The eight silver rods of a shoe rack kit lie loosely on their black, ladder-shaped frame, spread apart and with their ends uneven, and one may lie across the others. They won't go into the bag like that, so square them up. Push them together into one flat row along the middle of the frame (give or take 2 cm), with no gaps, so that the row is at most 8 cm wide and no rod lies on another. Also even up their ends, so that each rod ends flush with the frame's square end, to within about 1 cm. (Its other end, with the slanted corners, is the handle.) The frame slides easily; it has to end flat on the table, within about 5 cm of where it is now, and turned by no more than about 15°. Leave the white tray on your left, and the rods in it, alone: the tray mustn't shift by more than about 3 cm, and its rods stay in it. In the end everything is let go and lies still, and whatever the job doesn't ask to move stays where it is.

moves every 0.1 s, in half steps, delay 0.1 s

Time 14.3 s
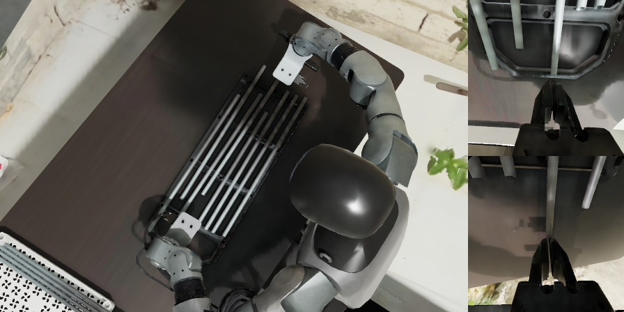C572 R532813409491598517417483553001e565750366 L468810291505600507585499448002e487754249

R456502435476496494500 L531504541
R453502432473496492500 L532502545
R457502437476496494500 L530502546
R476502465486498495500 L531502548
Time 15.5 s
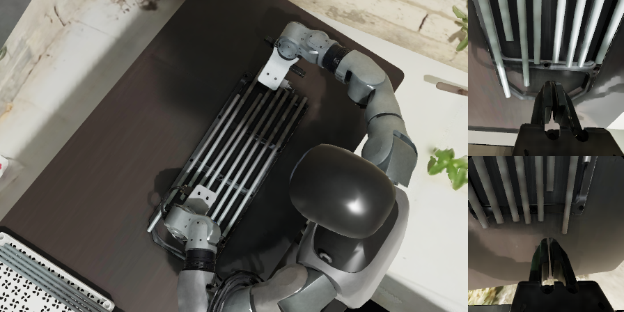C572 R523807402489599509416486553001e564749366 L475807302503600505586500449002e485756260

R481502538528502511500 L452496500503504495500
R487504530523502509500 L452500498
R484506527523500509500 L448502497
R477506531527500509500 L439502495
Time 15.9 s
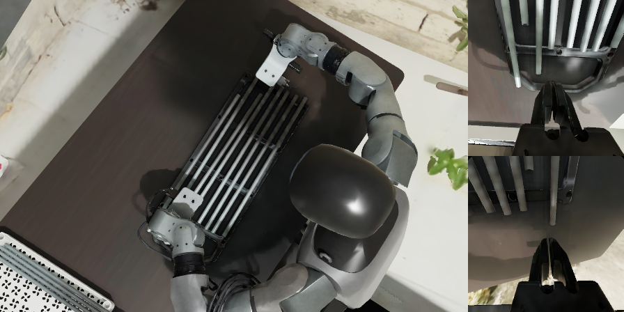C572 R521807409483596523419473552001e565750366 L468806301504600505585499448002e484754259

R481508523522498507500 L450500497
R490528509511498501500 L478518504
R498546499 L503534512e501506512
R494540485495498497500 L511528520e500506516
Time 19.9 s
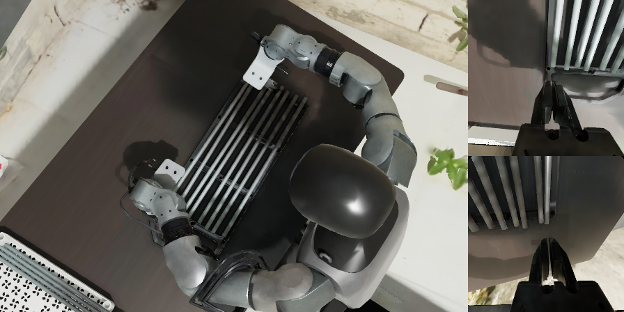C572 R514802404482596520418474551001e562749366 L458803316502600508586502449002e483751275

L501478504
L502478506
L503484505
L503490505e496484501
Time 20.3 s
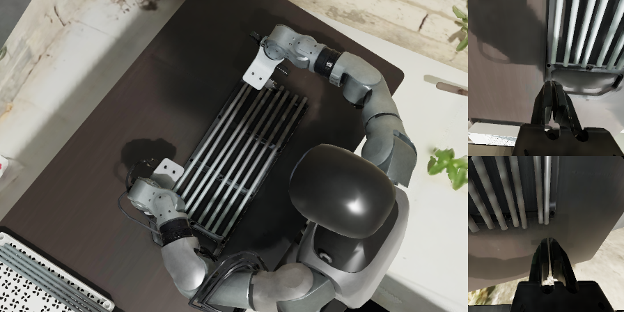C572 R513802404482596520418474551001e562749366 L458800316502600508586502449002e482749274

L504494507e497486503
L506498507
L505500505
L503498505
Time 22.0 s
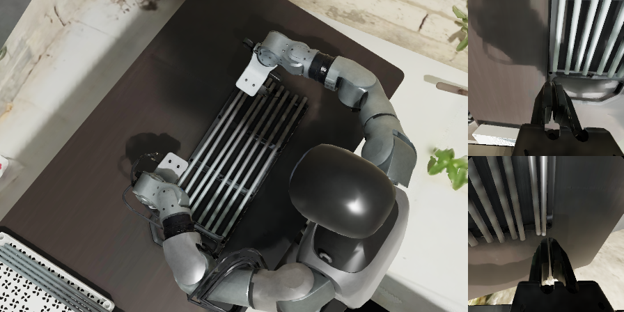C572 R508804399480596519418473551001e559751365 L460801321500599512585506447002e483749277

R463514478503502505500 L508516537509496510500
R453518471502502506500 L508518546509498512500
R438522458502500508500 L515524558512498513500
R462514481503502505500 L506516538509496510500
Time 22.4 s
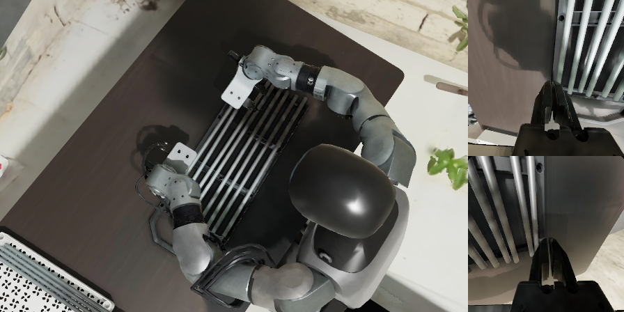C572 R498807393475595518419469550001e554754362 L463805329494598517585514449002e485752281

R486526495 L500524516503498505500
R499536504 L497534505
R506528500499498496500 L506528500498502499505
R514514496496498493500 L512514497497502497500
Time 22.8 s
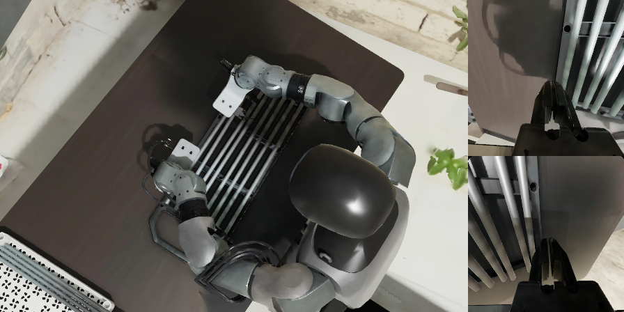C572 R495812391474595519420468551001e550755360 L463810332491598519585517451002e488754284

R526502489488496485500 L524504488489502488500
R537500482480498480500 L538502480482504480500
R542506479476496477500 L549508475480504478500
R545512476476496477500 L551512474481504482500
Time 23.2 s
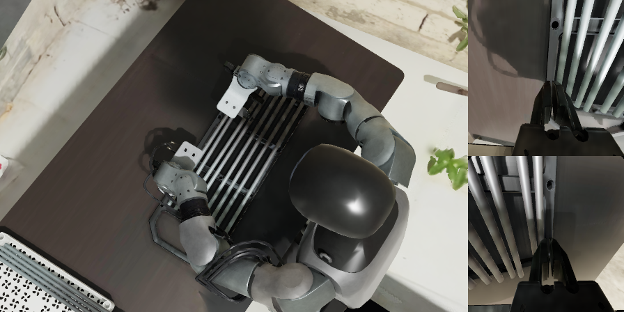C572 R500813388482598511417479552001e550755360 L467811329498599513586508449002e488755285

R545510476476498479500 L554510476489504488500
R547506475476498479500 L555508471494502493500
R533502485484498488500 L542502485
R519502493492500494500 L524500496
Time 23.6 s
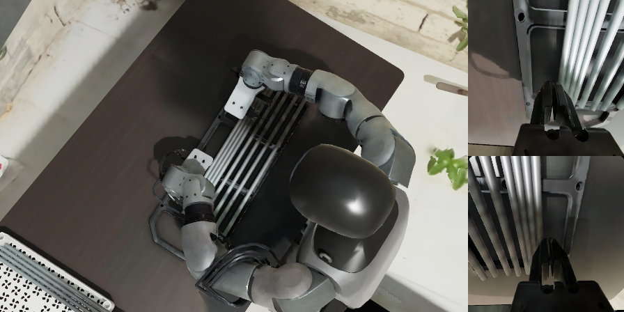C572 R506814384494600498415496552001e551754361 L474812324505600506586499449002e487756282

R502472501500500500500 L506470507
R493444506503500503500 L498444509
R520454491 L523452492503502497500
R548482469498500501500 L555482473507502494500
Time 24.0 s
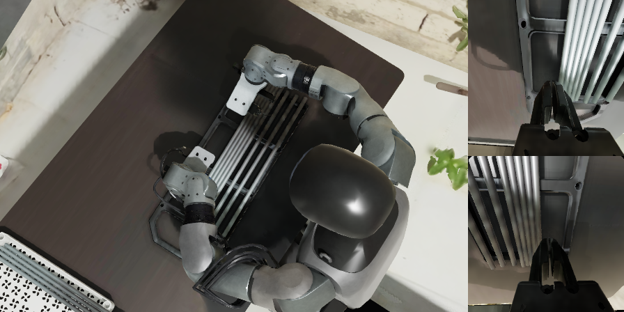C572 R508809384495600498415497552001e554753362 L474807324504600507586500449002e486754280

R565496456 L577500462508502492500
R539492467496500501500 L559496479509502496500
R537490468e550484510 L557494479511502495500
R551496466496500501500e556478508 L563498471511502495500
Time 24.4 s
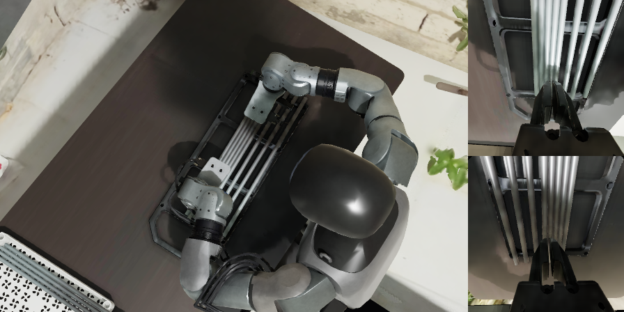C572 R518808378496600496415499552001e566754364 L484806318508599510586499448002e485757273

R574502458 L573500463511502493500
R548504461494498500500 L554494478509502496500
R543498466496500501500 L552494476512500497500
R551498466 L558498470512500497500
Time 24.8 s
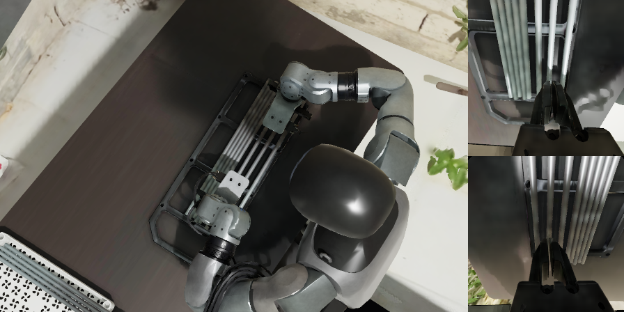C572 R528809372498600494414501552001e576751364 L495807312512598515585497448002e487761267

R568498460498502499500e559468495 L570498461513500495500
R544496470e539470498 L549496475513504495500
R519496485 L525494492506500500500
R508522490 L509512504e531532498
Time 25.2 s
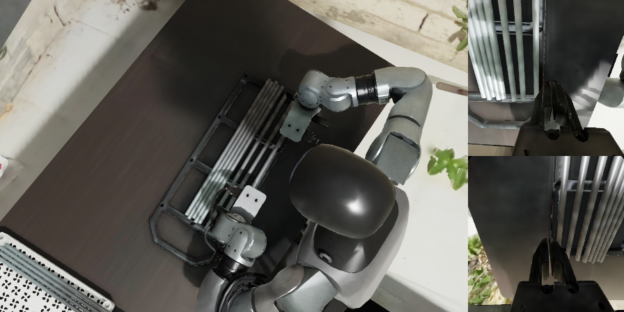C572 R537808367498600493415502552001e584748364 L504807306516597520585497447002e491766260

R508540498 L509536502e541542491
R505536505 L495532505500498506500
R501520510 L487514507
R486506516 L479502516
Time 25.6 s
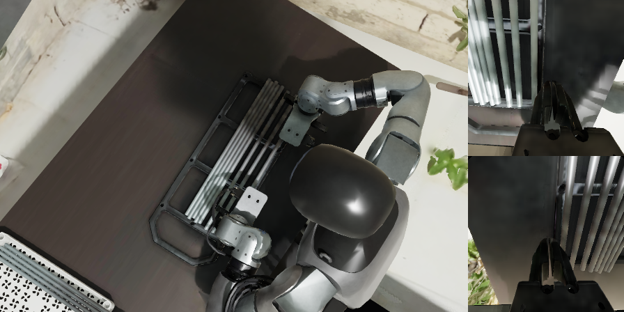C572 R537813366497600492415502552001e583750363 L504811306514597521586499449002e495770259

R474504521 L471500524
R474506521 L469502525
R483508521 L476506521
R488510516 L482506519
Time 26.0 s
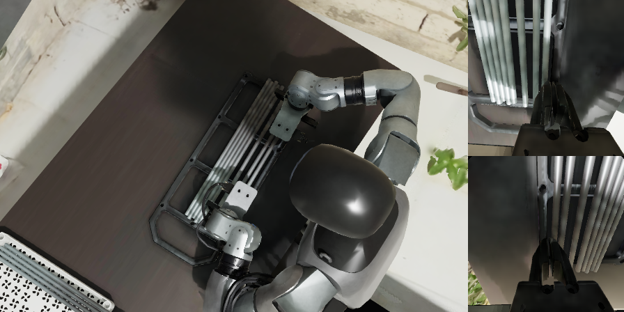C572 R531813369496600492415501552001e579751364 L498811310512597521586501449002e494770261

R495508512 L493502514
R496508509 L497502511
R496506509 L496504509
R492508510 L493504512
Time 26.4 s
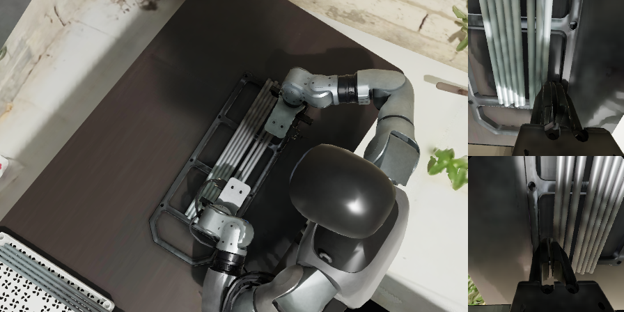C572 R528814371497600492415502552001e576752364 L495812311512597521586500449002e494769262

R494508510 L493504512
R492508510 L493502512
R494506508e487494505 L495502512
R500506506e491492504 L501500510
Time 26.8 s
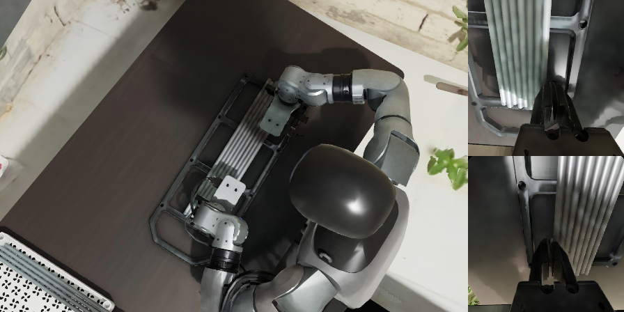C572 R526814372497600492415502552001e573753364 L492812313513597520586500449002e493769263

R507506502 L506500507
R509506502 L507500504
R507502504 L507500504
R505502505 L507500504
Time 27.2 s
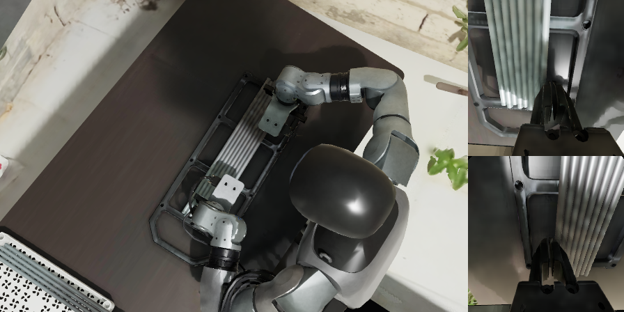C572 R526815372498600492414502552001e572752365 L492813313513597521586500449002e493769263

R505500505 L507500504
R505502505 L507500504
R505500503 L507500504
R505500503 L505500503
R505500503
R505500503
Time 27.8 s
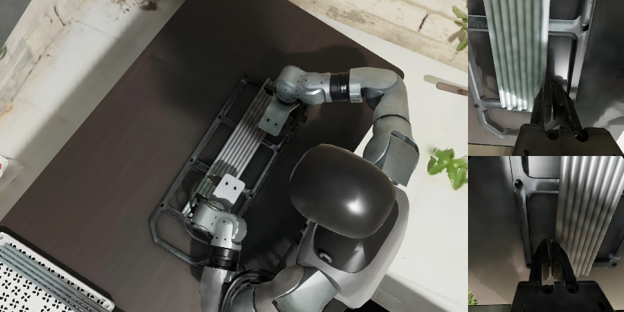C572 R526815373498600492415502552001e572752365 L493812314513597521586499448002e493769263

R505500503
hold
hold
hold
hold
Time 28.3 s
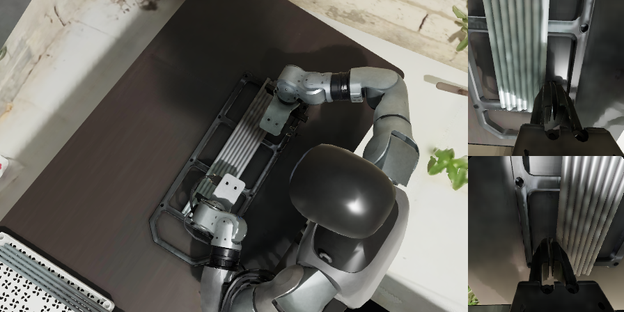C572 R526815373498600492415503552001e573751365 L493812314513597521586499448002e493769263

hold
R504474499 L503474497
R507450496 L507448496
R512448524500500500512 L494434485
R513462548498500501512 L480438472
R518472570498500501507 L468442465
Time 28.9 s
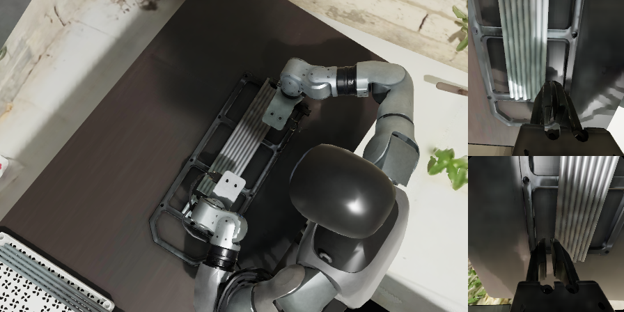C572 R528808375498600493415502552009e575748366 L492804313513597521585500448002e490765263

R512480555 L478454481
R509492541 L474462478501502498540e478456473
R505498534 L466468474502502499540e480452464
R505500534e485488506 L460468467501500498538
